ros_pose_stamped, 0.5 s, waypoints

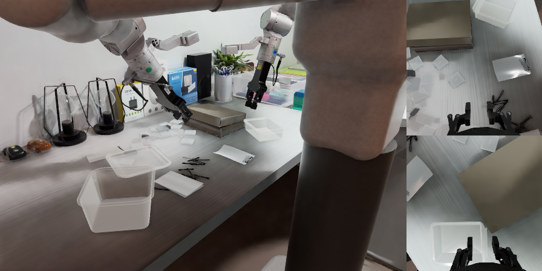R 340 -168 90, 8 32 -95, 85 -51 -10, 33. L 363 123 116, -2 -57 -82, -100 5 0, 27. Camera -161 605 361, 62 -68 -39, -73 -68 0
right_pose: {position: {x: 0.3400, y: -0.1684, z: 0.0896}, orientation: {x: -0.862, y: -0.478, z: -0.112, w: 0.122}}
right_gripper: {position: 0.0326}
left_pose: {position: {x: 0.3635, y: 0.1226, z: 0.1164}, orientation: {x: 0.658, y: -0.691, z: 0.209, w: 0.216}}
left_gripper: {position: 0.0274}

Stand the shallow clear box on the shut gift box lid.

right_pose: {position: {x: 0.3209, y: -0.1845, z: 0.0864}, orientation: {x: -0.861, y: -0.486, z: -0.082, w: 0.124}}
right_gripper: {position: 0.0323}
left_pose: {position: {x: 0.3635, y: 0.1226, z: 0.1164}, orientation: {x: 0.657, y: -0.691, z: 0.209, w: 0.216}}
left_gripper: {position: 0.0281}
